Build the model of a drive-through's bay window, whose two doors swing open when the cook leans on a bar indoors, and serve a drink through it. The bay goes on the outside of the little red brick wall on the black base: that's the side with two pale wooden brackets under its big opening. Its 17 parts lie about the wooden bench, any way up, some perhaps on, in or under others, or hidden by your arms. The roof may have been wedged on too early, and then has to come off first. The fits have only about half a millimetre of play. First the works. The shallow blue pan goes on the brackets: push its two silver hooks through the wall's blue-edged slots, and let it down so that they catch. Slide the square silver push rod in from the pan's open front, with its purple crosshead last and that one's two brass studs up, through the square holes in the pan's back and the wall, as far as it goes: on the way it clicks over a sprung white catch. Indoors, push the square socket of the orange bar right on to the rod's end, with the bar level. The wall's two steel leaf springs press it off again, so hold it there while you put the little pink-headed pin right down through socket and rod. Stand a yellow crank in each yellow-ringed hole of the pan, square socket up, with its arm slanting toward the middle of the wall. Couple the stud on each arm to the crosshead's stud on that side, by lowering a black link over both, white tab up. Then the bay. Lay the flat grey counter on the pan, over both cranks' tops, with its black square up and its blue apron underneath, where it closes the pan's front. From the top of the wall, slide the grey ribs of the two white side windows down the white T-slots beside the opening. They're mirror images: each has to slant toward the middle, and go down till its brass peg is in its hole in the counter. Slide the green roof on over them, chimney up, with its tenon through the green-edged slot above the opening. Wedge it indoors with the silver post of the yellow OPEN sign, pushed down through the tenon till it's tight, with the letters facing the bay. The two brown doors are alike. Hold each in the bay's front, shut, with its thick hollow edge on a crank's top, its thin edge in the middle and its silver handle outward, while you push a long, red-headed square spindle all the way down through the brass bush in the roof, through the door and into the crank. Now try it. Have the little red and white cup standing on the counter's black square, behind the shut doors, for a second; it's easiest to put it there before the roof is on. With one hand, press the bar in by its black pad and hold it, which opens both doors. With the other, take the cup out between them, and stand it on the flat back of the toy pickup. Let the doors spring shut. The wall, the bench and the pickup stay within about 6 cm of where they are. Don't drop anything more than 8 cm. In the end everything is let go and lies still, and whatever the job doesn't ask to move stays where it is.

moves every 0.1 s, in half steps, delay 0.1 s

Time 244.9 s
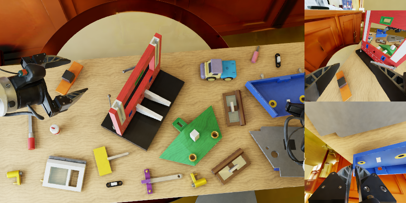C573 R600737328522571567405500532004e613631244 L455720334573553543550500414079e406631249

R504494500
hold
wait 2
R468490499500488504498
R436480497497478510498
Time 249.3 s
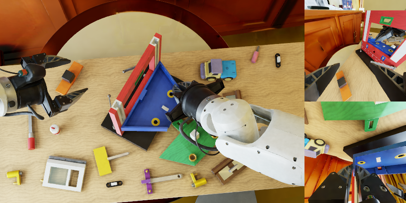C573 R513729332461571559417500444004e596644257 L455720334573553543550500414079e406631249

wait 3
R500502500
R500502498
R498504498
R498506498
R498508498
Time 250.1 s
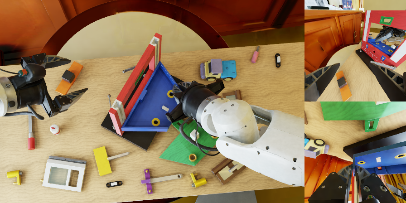C573 R513729332460571559417500444004e596644257 L455720334573553543550500414079e406631249

R498508498
R498508498
R500508498
R500506498
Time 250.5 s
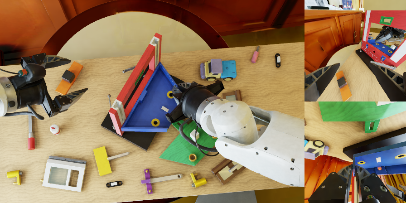C573 R513730332460570559417500444004e596644257 L455720334573553543550500414079e406631249

R498504498
R500500500
hold
R500500498
R502498498
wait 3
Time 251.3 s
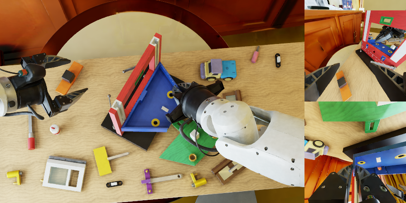C573 R513730332460570559417500444004e596644257 L455720334573553543550500414079e406631249

hold
R502500498500500500514
R500500498500500500514
R500502498500500500510
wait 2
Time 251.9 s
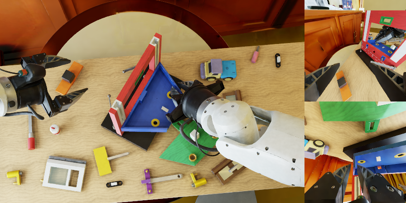C573 R513730332460570559417500444017e596644257 L455720334573553543550500414079e406630249

hold
hold
R505496492 L498504500501508516463
R509488489 L498508502500516530463
R514478477498504500500 L497506510501524544476
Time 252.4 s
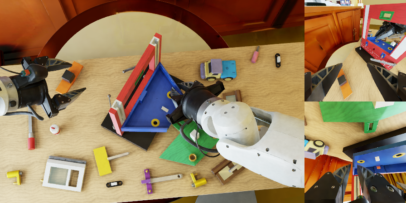C573 R513729331460570559417500444017e597643256 L454722334569561538545504411047e405628251

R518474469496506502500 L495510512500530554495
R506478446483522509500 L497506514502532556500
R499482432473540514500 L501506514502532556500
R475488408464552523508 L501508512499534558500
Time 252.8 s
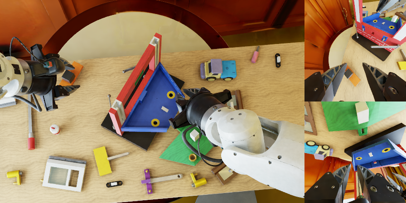C573 R516723323467574558409490460017e600643251 L452726335544586525520518404042e407623258

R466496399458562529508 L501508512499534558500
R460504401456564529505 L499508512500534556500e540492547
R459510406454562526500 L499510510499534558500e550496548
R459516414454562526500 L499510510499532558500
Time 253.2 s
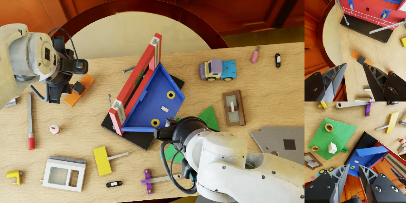C573 R511723305478585547406469512025e594650240 L450728337508598517488518402042e415620269

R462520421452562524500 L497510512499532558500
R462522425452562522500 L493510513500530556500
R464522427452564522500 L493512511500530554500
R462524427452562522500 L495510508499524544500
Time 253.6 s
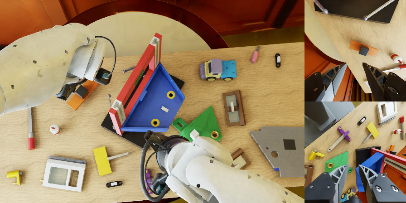C573 R505728291481595526430468564025e582657230 L449730339471594519461507408042e429620278

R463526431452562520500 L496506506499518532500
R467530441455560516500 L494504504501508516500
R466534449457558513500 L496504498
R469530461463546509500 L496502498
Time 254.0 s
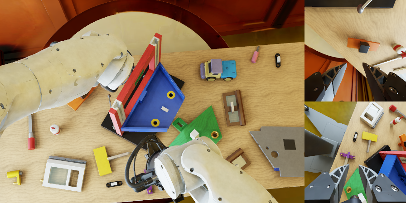C573 R500734279477597504469489594025e571660223 L449731340460589522453501412042e438621281

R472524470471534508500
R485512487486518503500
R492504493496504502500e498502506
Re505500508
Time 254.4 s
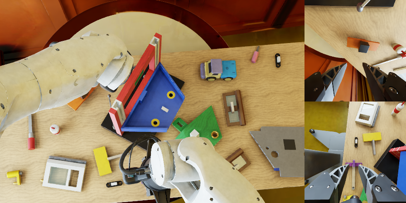C573 R497737275474596496484500599025e565661221 L449731340460589521453500411042e438621281

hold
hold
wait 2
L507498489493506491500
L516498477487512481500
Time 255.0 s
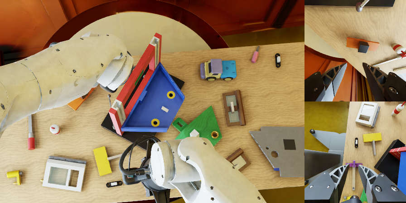C573 R497737276474596496484500599025e566661221 L449732338462590520452499412042e435620280

L522494470484516473500
L529492464481520466500
L522490472484516473500
L516490481489510481500
